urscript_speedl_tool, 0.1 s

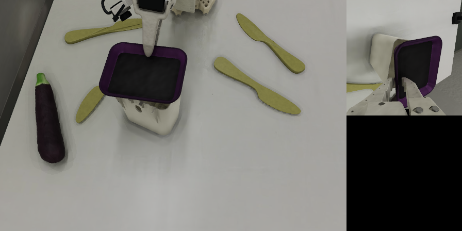R -37 344 262, -17 82 -54, -17 -57 -80, 9. Camera 495, -1 90 43, 100 1 0

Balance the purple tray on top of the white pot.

speedl(in_tool([0.000, -0.011, 0.011, 0.07, 0.00, 0.00]), a=5)
rq_move(255)
